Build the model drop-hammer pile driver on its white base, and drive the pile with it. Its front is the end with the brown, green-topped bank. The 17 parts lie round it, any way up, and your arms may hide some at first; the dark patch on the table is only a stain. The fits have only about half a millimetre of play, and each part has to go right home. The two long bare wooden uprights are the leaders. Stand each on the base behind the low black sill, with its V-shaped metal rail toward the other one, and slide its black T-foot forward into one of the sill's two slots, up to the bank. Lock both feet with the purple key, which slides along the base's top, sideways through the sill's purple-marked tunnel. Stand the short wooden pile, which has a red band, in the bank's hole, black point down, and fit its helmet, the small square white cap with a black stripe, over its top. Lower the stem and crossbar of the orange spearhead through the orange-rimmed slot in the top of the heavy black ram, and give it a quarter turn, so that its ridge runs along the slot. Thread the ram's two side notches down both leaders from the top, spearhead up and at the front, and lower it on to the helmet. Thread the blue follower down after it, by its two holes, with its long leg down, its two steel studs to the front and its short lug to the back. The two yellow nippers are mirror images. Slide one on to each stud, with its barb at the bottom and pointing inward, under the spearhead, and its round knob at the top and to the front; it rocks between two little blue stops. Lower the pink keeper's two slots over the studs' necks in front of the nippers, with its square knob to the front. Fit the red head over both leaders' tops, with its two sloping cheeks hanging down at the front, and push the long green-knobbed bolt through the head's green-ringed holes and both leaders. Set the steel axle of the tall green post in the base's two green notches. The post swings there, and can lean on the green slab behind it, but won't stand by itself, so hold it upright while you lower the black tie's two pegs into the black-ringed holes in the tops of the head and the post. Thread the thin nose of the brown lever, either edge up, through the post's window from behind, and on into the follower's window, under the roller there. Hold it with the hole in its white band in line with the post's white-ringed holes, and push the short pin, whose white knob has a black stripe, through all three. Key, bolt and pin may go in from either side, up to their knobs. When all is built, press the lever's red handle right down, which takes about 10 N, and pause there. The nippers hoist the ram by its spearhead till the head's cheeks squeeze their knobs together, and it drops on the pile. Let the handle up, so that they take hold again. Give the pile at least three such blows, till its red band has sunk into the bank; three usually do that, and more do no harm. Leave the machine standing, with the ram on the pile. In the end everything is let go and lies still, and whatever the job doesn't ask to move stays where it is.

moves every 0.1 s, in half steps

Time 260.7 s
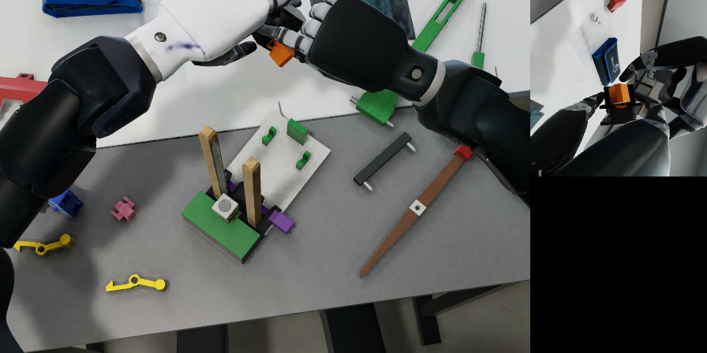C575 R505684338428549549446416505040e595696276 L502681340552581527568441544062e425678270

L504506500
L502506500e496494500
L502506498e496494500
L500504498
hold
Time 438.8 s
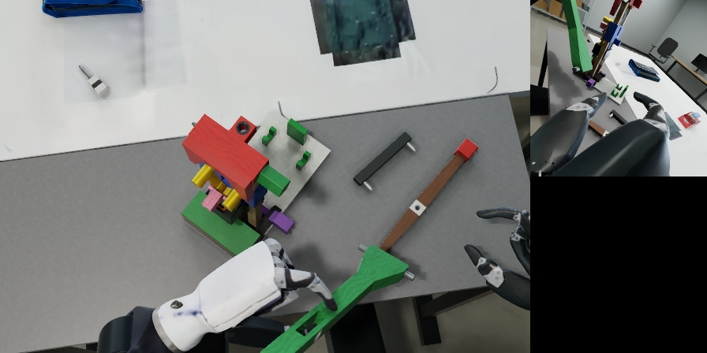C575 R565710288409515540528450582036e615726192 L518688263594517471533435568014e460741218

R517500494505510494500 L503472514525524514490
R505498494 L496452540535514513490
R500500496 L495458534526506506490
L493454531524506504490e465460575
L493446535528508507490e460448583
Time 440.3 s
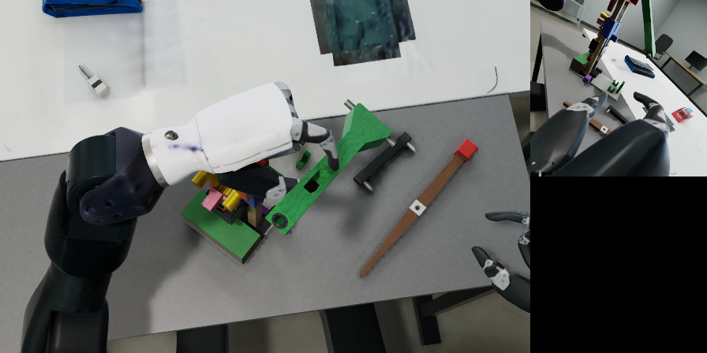C575 R566710287411515543530449580036e613727189 L517671297583547470555432549014e445711261

L499506576479494514490
Re490508499 L497504576477494514490
Re488508499 L496502568479494512490e487444533
L494502566477492512490e485438533
L489504571472492515490
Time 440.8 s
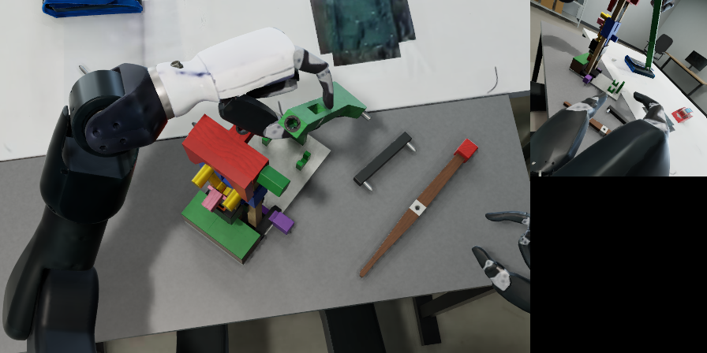C575 R566710287411515543530448580036e612728189 L516675315579549464559451564014e444700268

L493500552481494510490
L495504536483498508490
L493516529481498510490
L491534527477498512490
L492542521477498512490e491470509
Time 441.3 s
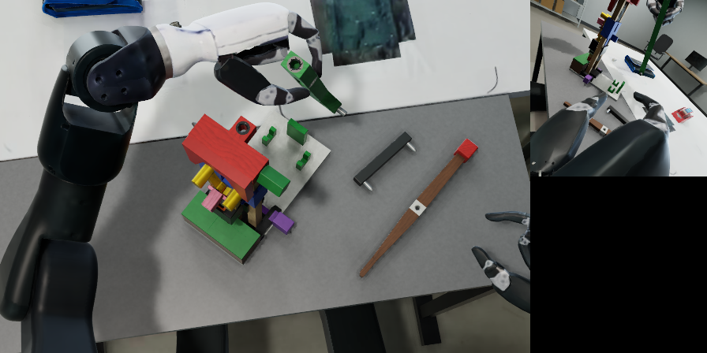C575 R566710287411515543530449580036e611728189 L514681323576550458561469573014e444692272

L491550515477500514490e489474507
L485552515478498516490
Re490508501 L487542511481498512490
Re488508501 L495522506487500507490
L496516502489500505490
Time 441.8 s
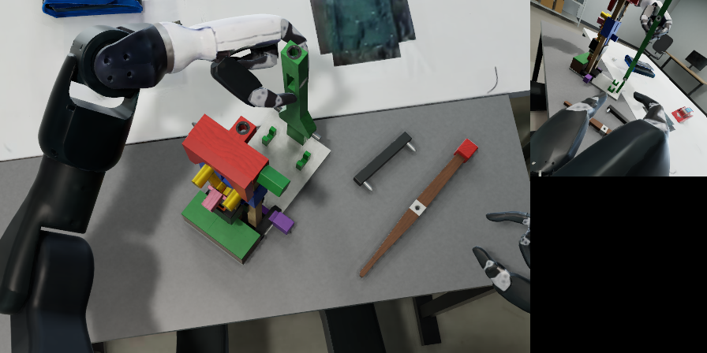C575 R567710287411515543530449580036e610729189 L511692327572550452562487578014e443689273

L496516500492500503490e492484503
L496518500492502503490e490482503
L494520503493500507490
L491510505494498503490
L496506502494500501490
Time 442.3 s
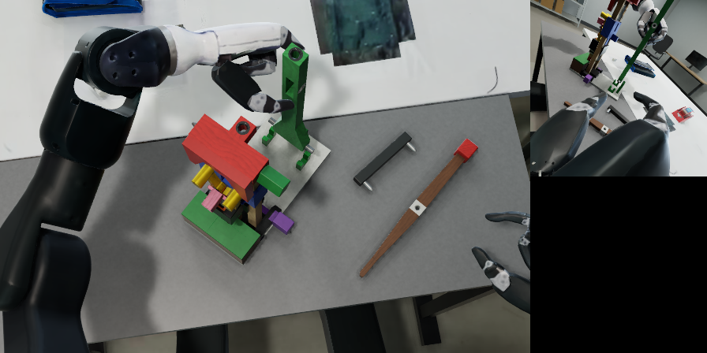C575 R566710287411515543530449581036e610729189 L510697326570550448562494578014e443687274

L498508500494500501490
L498508500494502501490
L500506498e494484503
Re490506501 Le492486503
Re490506501
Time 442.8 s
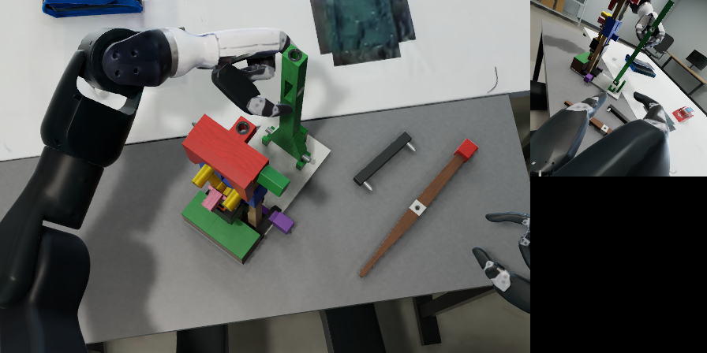C575 R567710287411516543530449581036e609729189 L510700326569548445563499578014e442686274

L498492502
L500492502
L500492502
L500492500
L500496500
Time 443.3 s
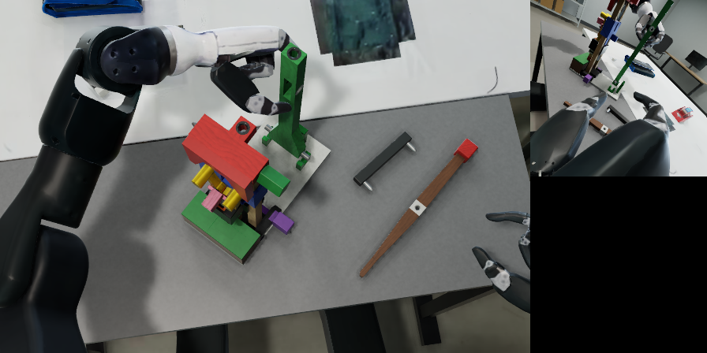C575 R567710287411515543530449580036e609730189 L509699327569548446563498578014e442685274

hold
hold
L500506500
L500512500500500502490
L500518500
L500522498
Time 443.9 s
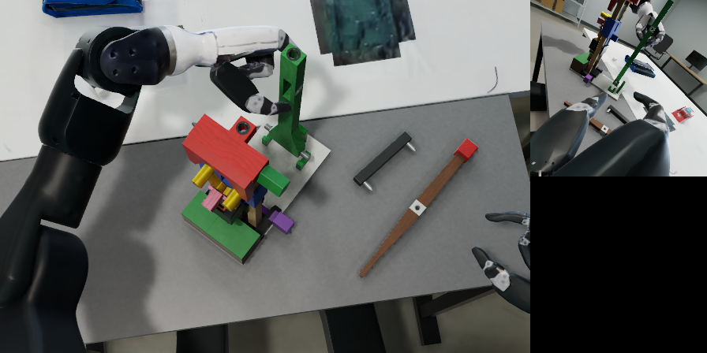C575 R566710287411515543530449581036e609730189 L509700327569549446563498578014e442685274

L500522498498498502490
L498524498
L498518500
L498512500e496494502
L500508500e496492502
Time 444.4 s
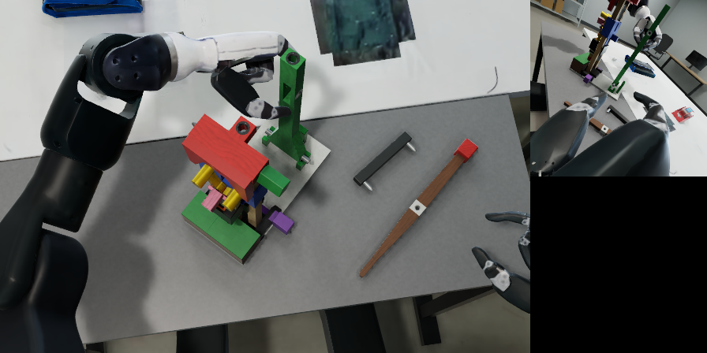C575 R566710287411515543530449581036e609730189 L510703326569548446562499578014e442686274

L498506500
hold
hold
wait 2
L500502502
L500502504
